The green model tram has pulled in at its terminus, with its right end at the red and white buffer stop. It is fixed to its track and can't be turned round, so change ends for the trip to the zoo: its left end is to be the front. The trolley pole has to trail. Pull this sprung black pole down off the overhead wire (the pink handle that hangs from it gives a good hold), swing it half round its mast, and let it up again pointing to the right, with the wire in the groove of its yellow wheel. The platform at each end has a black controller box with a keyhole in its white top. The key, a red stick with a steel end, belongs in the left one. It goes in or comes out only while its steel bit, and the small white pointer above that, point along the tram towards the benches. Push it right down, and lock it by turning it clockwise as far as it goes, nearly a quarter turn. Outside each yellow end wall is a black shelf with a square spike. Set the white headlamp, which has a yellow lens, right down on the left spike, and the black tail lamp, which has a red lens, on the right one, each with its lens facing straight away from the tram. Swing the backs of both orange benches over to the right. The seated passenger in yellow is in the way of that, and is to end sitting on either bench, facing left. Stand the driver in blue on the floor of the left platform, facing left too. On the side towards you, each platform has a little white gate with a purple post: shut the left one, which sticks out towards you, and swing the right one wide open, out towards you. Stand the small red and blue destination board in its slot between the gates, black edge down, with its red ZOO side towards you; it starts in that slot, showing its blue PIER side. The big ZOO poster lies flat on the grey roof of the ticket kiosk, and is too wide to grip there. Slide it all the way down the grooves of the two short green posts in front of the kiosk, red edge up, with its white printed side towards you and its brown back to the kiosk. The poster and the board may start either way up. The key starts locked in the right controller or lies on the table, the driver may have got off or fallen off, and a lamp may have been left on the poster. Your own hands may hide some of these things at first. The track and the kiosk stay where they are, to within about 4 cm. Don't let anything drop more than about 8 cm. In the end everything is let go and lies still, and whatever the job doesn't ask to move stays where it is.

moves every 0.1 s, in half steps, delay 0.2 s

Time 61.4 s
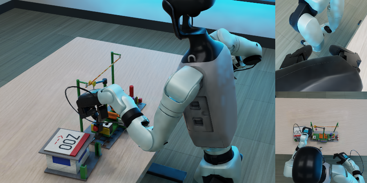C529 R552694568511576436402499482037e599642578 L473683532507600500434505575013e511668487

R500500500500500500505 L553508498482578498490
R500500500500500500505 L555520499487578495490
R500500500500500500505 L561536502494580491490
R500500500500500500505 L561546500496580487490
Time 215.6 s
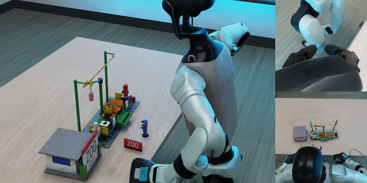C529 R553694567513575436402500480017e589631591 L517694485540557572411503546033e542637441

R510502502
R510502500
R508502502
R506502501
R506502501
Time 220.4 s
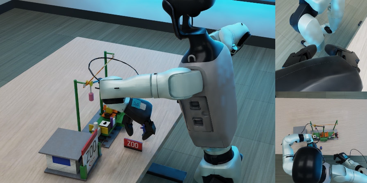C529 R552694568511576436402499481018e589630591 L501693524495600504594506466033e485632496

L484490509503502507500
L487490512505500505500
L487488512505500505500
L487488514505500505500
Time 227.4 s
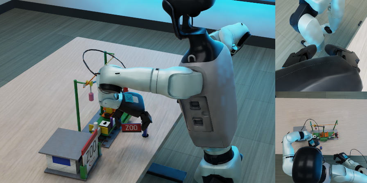C529 R552694568511576436402499481018e589630591 L496690533496599512600505499066e485626499

L504482544508464489490
L500488543507466493490
L498492542507466497490
L498494542504466499490
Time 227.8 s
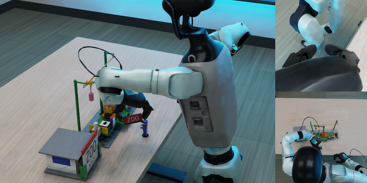C529 R552694568511576436402499481018e589630591 L498687539499599516597498523066e485626498

L498496542504466499490
L498498540502466498490
L494500540500466498490
L492504549496452499490
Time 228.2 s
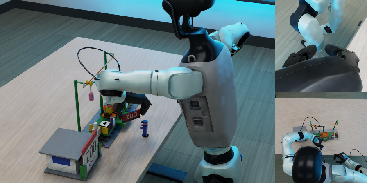C529 R552694568511576436402499481018e589630591 L497688544495599516592498539066e485628498

L489508557492440498490
L482508562486426497490
L480508559480420496490
L479506553477416493490
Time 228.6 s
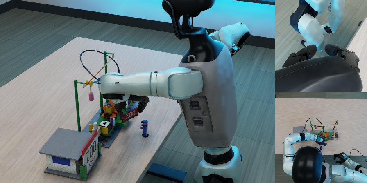C529 R552694568511576436402499481018e589630591 L497690550491599510579501561066e486631499

L481504545475414491490
L484498527485442493490
L491494516495470495490
L493492507500490498490
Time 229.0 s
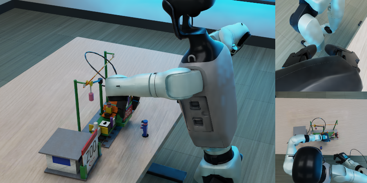C529 R552694568511576436402499481018e589630591 L496693559492599490544512589066e488636505

L496492507
L500492508
L503492507
L503494507
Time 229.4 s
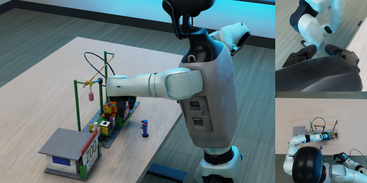C529 R552694568511576436402499481018e589630591 L494693560495599486532515593066e489637506

L501496504
hold
hold
hold
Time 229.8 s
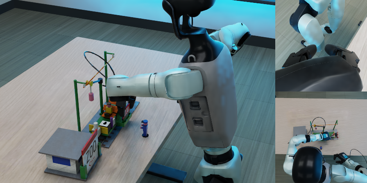C529 R552694568511576436402499481018e589630591 L494693561495599487532514594066e489637507

hold
L500504500
L500510500502500500490
L498510500
L498514498
L496514497
L498514498
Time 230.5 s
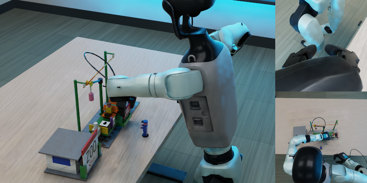C529 R552694568511576436402499481018e589630591 L495693561496599488532512594066e489637507

L497512495
L499512496
L499514496
L499516496
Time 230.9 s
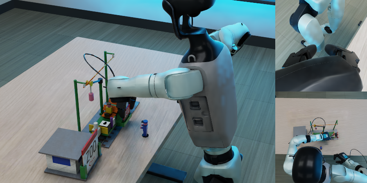C529 R552694568511576436402499481018e589630591 L495694562496599488532512594066e490638507

L499516496
L499516496
L499518496
L501518496
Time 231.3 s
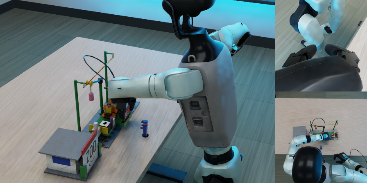C529 R552694568511576436402499481018e589630591 L495696561496599488531512594066e490639507

L499518496
L501514496
L500500500500500500490
hold
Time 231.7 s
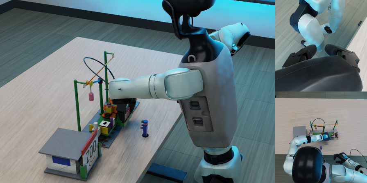C529 R552694568511576436402499481018e589630591 L495697562496599488531512594066e491640508

hold
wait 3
L500500500500500500519
L500500500500500500519
L500500498500500500517
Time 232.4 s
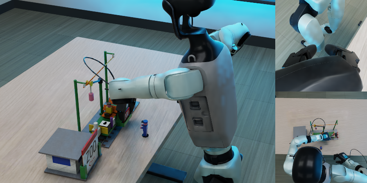C529 R552694568511576436402499481018e589630591 L494697562496599488531512594066e491640508

L500500498500500500511
L500500498500500500508
L498500500500500500506
L498500500500500500505
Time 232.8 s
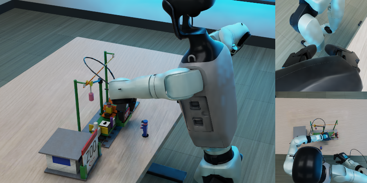C529 R552694568511576436402499481018e589630591 L495697562496599488531512594075e491640508

L498500500500500500505
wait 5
L500488502
L502476502
L500460502498502502500
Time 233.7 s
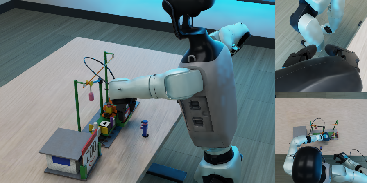C529 R552694568511576436402499481018e589630591 L495697562496599489532512594077e491640508

L502452502496504499500
L493434495492508498500
L490420488486510497500
L480398476483514503500
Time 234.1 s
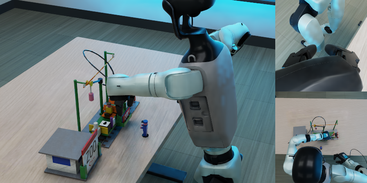C529 R552694568511576436402499481018e589630591 L493690561494599487532514594077e489635507

L476388467480516506500
L474406464484512507500
L482430470487506504500
L488456479492502500500
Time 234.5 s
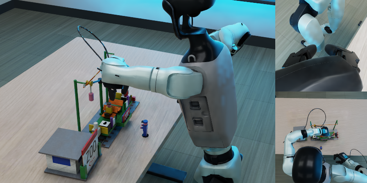C529 R552694568511576436402499481018e589630591 L487673557489597478537525590077e486623504

L487464485496500501500
L484470487498498502500
L478468486500494502500
L476470487500492502500
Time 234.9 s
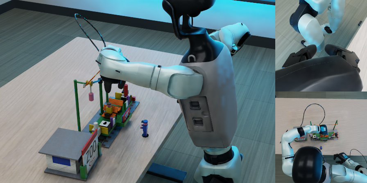C529 R552694568511576436402499481018e589630591 L484665553487595473539530587077e486618501

L476470487500492502500
L476472487500490500500
L474472485500490500500
L474472487500488500500
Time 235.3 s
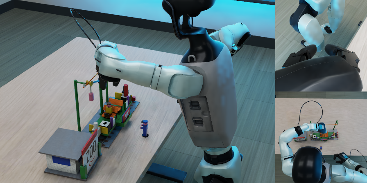C529 R552694568511576436402499481018e589630591 L481661550486595471535532588077e486615498

L472470486502488500500
L469468482502486500500
L464466478504484499500
L451456468506476499500
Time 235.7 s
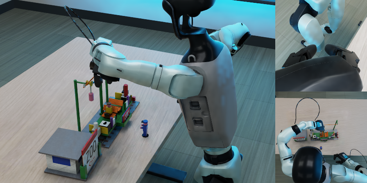C529 R552694568511576436402499481018e589630591 L477657548487594470530533590077e486614496

L441446460509470498500
L426434442515462499500
L419428435519458498500
L415422424527452497500
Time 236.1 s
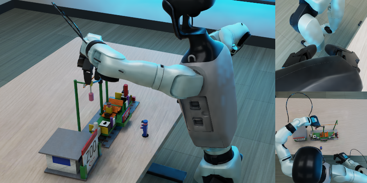C529 R552694568511576436402499481018e589630591 L469651542491595470518531593077e486611492

L417422424531452498500
L423420417539452500500
L427420416543454500500
L454444446531470500500
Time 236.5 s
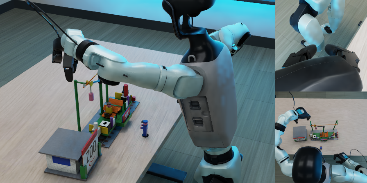C529 R552694568511576436402499481018e589630591 L454640529498598481491518598077e487609483

L479470482516488501500
L498490500
L501494504
L501494504
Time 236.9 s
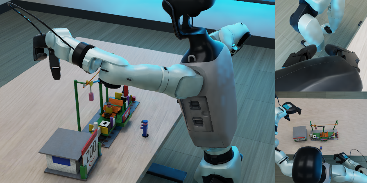C529 R552694568511576436402499481018e589630591 L445631519500600498471502596077e488609478

L499494504
L500496502
L500496502
hold
